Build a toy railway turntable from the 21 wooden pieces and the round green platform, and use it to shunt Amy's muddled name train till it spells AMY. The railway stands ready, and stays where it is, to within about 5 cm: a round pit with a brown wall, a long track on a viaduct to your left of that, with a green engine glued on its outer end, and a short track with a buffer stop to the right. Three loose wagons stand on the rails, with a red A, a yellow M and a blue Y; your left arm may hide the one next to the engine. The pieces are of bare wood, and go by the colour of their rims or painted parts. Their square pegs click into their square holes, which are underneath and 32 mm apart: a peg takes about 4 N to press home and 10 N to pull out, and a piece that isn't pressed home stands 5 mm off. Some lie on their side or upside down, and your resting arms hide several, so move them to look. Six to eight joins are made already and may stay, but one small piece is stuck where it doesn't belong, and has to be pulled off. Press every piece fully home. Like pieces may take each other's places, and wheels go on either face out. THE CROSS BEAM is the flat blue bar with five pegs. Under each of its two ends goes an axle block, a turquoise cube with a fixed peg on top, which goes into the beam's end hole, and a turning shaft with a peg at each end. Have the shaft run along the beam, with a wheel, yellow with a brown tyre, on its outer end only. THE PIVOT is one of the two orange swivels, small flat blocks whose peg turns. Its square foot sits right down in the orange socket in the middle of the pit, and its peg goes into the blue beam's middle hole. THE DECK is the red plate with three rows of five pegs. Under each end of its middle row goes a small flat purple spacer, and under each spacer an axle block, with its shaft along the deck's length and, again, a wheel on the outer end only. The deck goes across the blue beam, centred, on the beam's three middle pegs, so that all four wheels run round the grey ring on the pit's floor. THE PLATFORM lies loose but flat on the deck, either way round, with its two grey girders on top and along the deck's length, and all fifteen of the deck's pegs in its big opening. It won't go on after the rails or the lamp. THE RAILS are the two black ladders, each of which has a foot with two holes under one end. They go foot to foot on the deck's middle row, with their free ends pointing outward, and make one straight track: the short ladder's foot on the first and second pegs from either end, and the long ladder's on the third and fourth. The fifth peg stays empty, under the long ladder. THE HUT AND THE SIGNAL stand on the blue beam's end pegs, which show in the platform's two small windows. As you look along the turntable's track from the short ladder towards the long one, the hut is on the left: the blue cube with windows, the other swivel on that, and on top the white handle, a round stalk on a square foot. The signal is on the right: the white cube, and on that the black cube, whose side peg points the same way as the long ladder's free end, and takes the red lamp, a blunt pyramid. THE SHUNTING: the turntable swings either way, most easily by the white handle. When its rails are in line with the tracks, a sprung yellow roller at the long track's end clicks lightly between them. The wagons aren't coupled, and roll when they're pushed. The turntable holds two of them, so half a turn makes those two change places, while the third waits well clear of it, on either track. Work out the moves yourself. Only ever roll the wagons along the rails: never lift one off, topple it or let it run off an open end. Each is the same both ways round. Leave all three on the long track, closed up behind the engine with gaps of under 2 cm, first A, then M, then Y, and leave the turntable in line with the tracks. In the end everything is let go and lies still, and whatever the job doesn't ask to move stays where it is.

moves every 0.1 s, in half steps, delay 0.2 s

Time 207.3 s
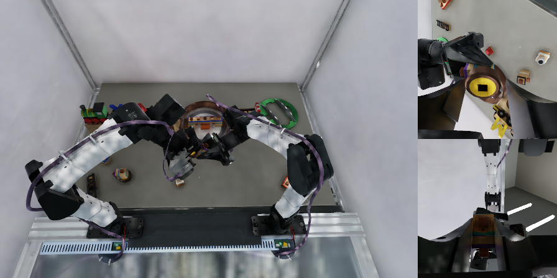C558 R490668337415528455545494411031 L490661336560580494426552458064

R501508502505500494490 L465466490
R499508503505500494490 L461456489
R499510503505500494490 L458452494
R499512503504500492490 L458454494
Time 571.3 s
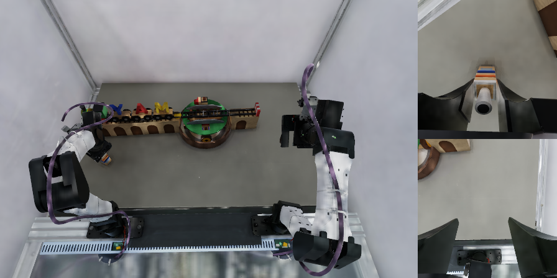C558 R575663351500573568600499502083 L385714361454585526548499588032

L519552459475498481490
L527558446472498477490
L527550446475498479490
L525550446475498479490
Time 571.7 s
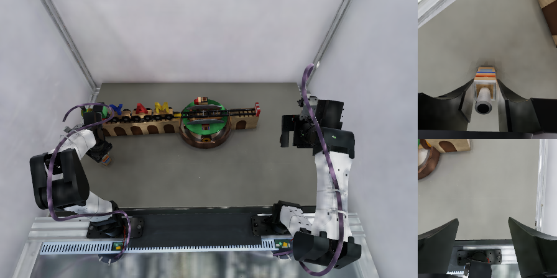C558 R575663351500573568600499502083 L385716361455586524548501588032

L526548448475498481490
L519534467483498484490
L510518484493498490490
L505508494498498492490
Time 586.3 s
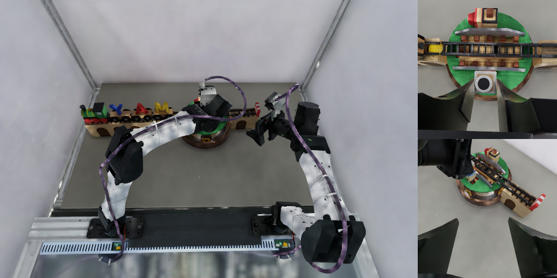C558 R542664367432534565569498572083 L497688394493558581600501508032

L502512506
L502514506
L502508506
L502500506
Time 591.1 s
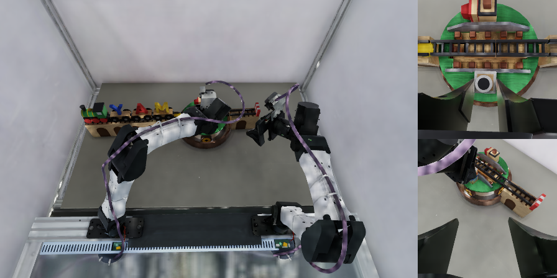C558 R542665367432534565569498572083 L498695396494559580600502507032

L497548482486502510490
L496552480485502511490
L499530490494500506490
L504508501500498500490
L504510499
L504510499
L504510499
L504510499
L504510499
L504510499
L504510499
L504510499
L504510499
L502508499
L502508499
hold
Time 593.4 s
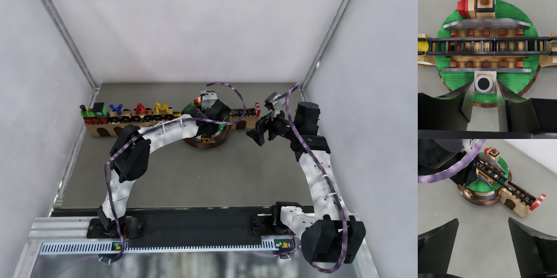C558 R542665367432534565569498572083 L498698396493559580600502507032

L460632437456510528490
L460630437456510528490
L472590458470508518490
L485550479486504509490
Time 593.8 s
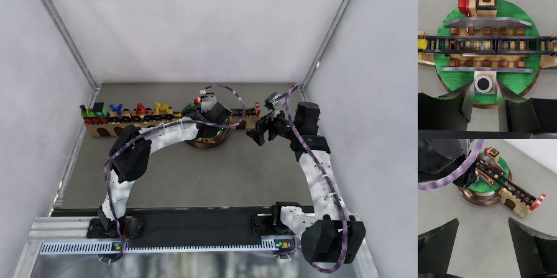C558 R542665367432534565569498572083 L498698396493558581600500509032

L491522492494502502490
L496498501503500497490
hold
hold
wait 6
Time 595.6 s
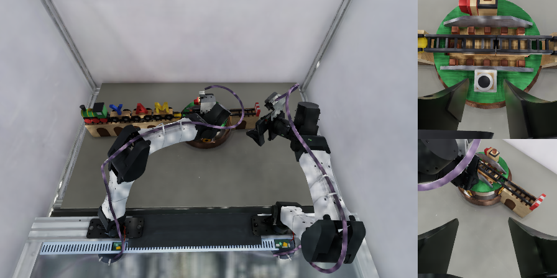C558 R542665367432534565569498572083 L498699395493557582600500509056

R513508507496512499500 L502422460
R498490553487526493500 L511408455500504500500
R482472598478540490500 L514398452499508498500
R444454629477544488500 L486382460489528491500
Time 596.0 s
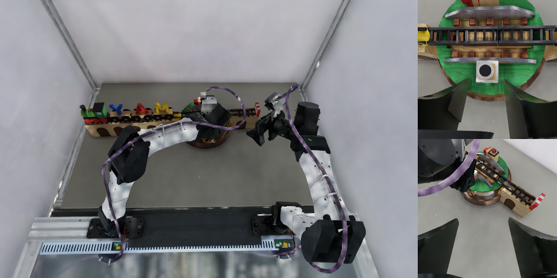C558 R543665368435536567571498571083 L498697390492561579600503507056

R429446643484550488500 L454374466478546484500
R415464623489552491492 L404360473483566480513
R406464609496554493492 L365356483491576478513
R393472594503552497490 L349368473514590479524
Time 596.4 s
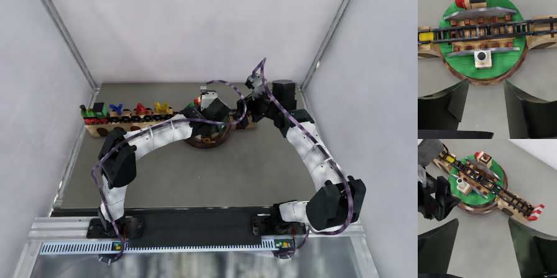C558 R527662386445549568578500563082 L496682385509565575600495492058

R384480586506552500500 L367374464535602477515
R377488570509550503494 L391408431559610482513
R371482565517548507500 L409424411577614485500
R365480552522548510500 L436460409575592491500
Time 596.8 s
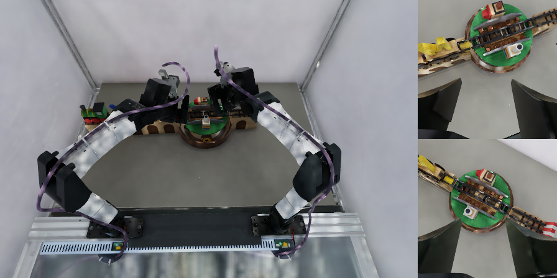C558 R505664396458554573586497551073 L465666381540558571591485461082

R362480543525546513500 L457478421563570495500
R362484528526544517500 L488484455543544497500
R361488518527542519500 L504490480521526500500
R372494506527536521500 L510484499513514500500
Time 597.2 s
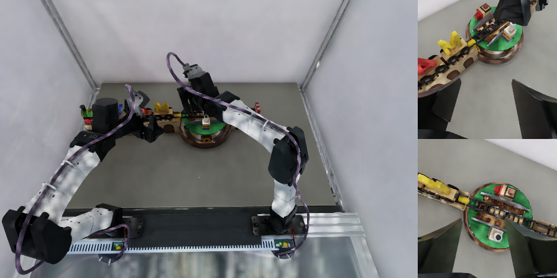C558 R479670399468551580591493541070 L452667368564538567574495433084

R376496499525532521500 L508484504508508500500
R408502506520524519500 L506486505506506500500
R449484518518522517500 L506488505506506500500
R487468525514520517500 L506488505504506501500
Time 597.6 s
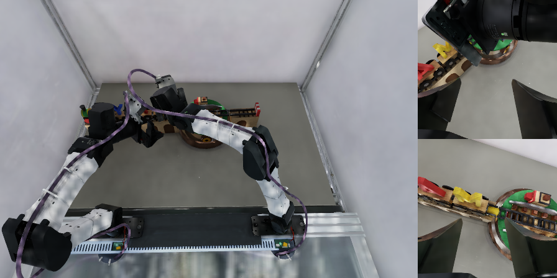C558 R457677395473544585594493534070 L453666367566536566571497430084

R505456524513518515500 L508488504504506501500
R504450520511514515500 L507488502504506501500
R502454518510512514500 L505488503
R501456516510510514500 L503490501
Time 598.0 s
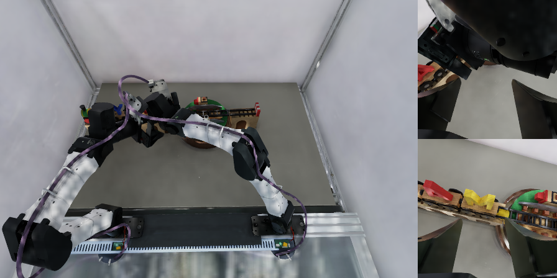C558 R455679397476543587595493530070 L453666367567535565570498429084

R500460515510508512500 L501492502
R501474510507506508500
R502486506504504505500
R501490502 L497504499
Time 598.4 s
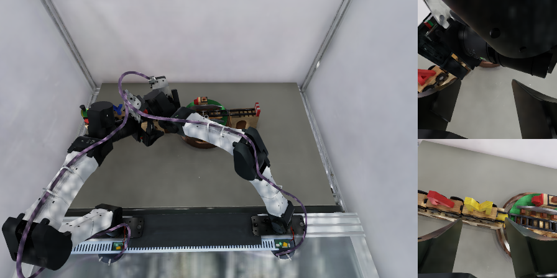C558 R455675398477538590596496526070 L454664368568533565569500427084

R500494500 L497506499
L497504499
L497504499
R501502496
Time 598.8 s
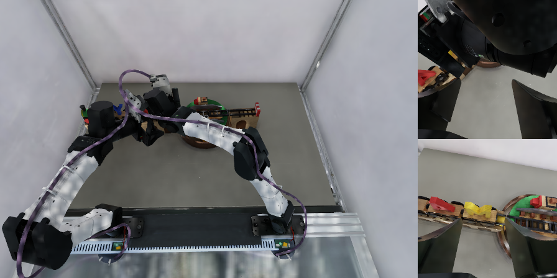C558 R455673399478536591597498524070 L454664368568534565569500427084

hold
hold
R501502496
R501502496 L499496503
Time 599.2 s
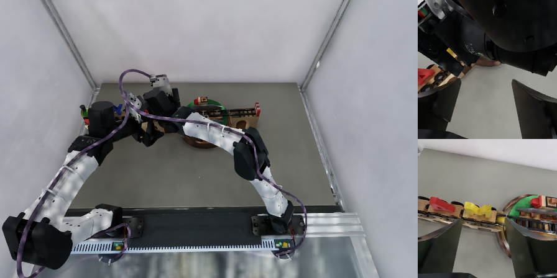C558 R455673399478536591597498524070 L454665368568535564569499427084

L499496503
L499496503
L499496503
L448504500494484514493
L397514498486470529493
L359506510487456540486
L348502516490452543491
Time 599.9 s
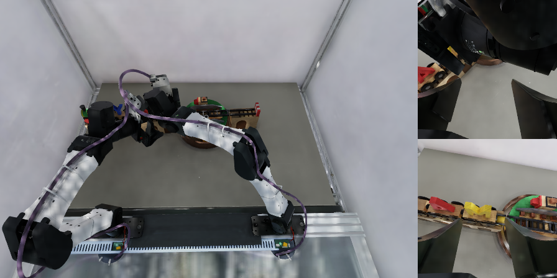C558 R455673399478537590597498525070 L449665368563538567573500431078

L358504529490454543490
L365510544490454541500
L378518559491456538500
L389522568490456536500
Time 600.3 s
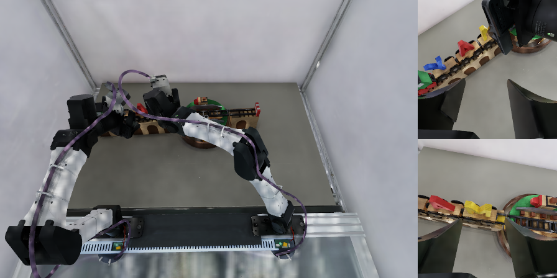C558 R455673399478537590597497525070 L426661374536549579587514452066

L399528571490456535500
L403516578494458535500
L412514582497462532500
L422516585498468528500
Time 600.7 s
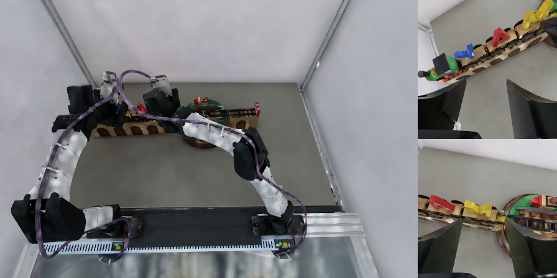C558 R455673399478537590597497525070 L412667384512560579592524469066

L444504561502478520500
L463492537506486513500
L479480515509494508500
L488476510510496505500
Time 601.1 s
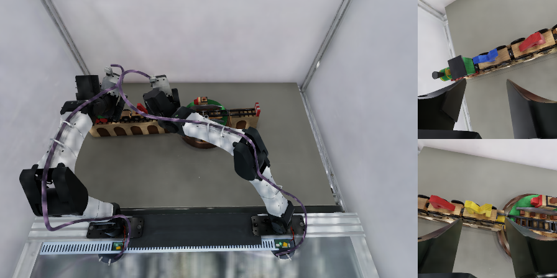C558 R455673399478537590597498525070 L404672393496565576592531478066

L490476509510498505500
L492478509510498505500
L494480508509500503500
L495484506507500502500
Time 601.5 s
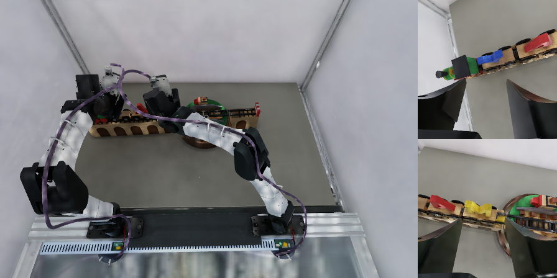C558 R455673399478537590597498525070 L403671394494564577592533479066

L499488503
L500490500
L501492497
L501496497
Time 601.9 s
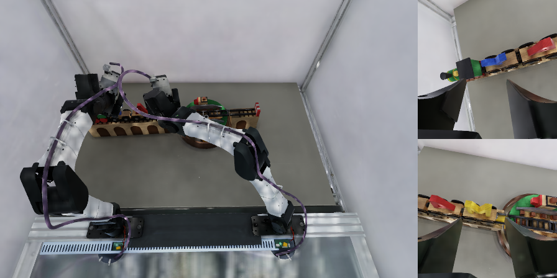C558 R455673399478537590597498525070 L403670395493561579592535481066

hold
hold
L500504500
L502504499
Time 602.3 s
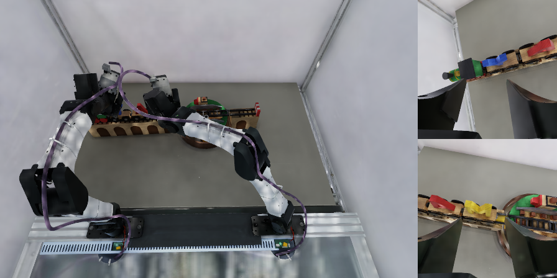C558 R455673399478537590597498525070 L403669395493561579592535481066

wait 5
R496504501 L500504500498500501519
R492510500500498500500 L500504500498500501519
R487514500499496498500 L500504500498500501514
R484518501 L500504500
R481520500 L500504500
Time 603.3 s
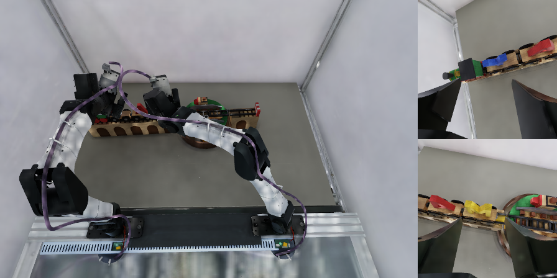C558 R455673399477537590597498525070 L403669395493560579592535481084

R484520501 L500504500
R484520501 L499506498
R484520501 L499508498
R484520501 L499508498
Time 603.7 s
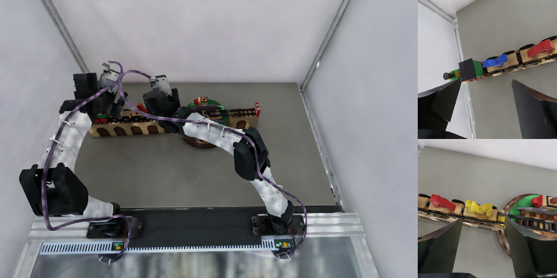C558 R455673398477537590597497526070 L402668395493560580592535481084

R484520501 L501508497
R484518501 L501508497
R484518501 L499508498
R487510500 L499506498
R492496500 L499506498
R497482503 L502504499
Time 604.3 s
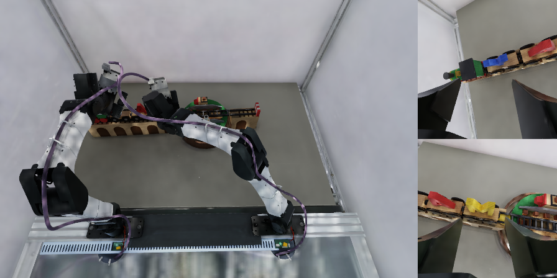C558 R453678398477539589596496527070 L402669395493561579592535481084

R499478503
R501486502
R504494501
R504498501
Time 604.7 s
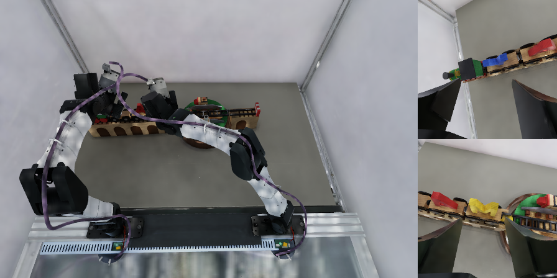C558 R452676399476537590596497527070 L402669395493561579592535481084

R504498501
R504498501
R504498501
R504498499
R504498499
R504498499
R504498501
R504498501
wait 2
R503498501
R503496503
R503496503
R503496501
R503498501
R503496503
R503496501
R503496501
hold
R500496500
R500494500
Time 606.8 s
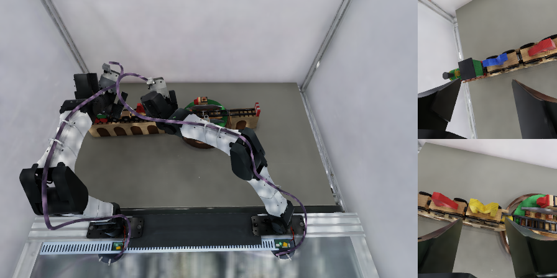C558 R452676399476538589596497527070 L402669395493561579592535481084

R500494500
R499494503
R498494501
R498494501
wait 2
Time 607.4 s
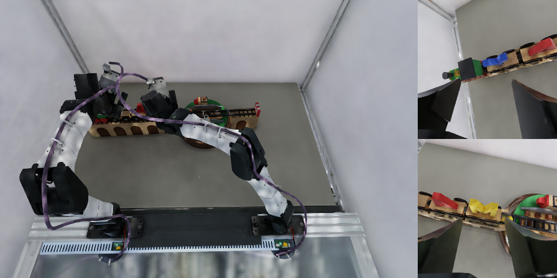C558 R452676399476538590596497527070 L402669395493561579592535481084

hold
R493518523501500502500 L500500506502500499488
R485534545501500504500 L498502515502500499488
R481548554 L498512521502500499484
R482574556 L499520530502500499492
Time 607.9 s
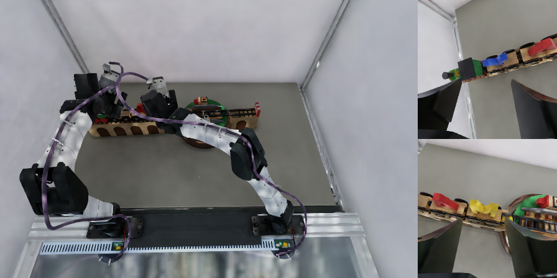C558 R452674399475536590596498527070 L402670395493562579592535481073

R483594545496500493500 L501512525502500499494
R480588536496498493500 L501502516
R482562524499498496489 L501492510
R490542514500498500489 L499484509508500500500
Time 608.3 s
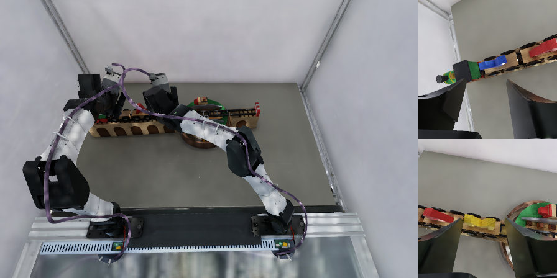C558 R452680408477536590597499525070 L402675397493564576592534479065

R503530510500498500492 L500484508508500500500
R518530509500498500500 L499484509508500500500
R536532508 L500484508506500500500
R552526507 L500486506506500500500
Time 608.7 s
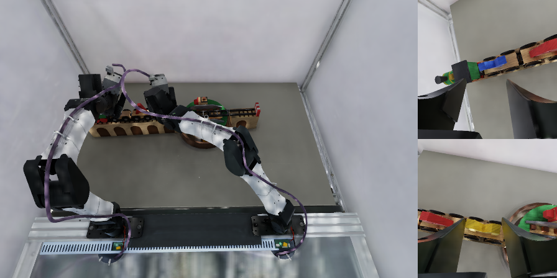C558 R451681409475535590596499526060 L402674397493564577592534480065

R570506510 L501488504
R579496513503498503500 L501488504
R585496511 L501492502
R587498511505498503500 L500492500
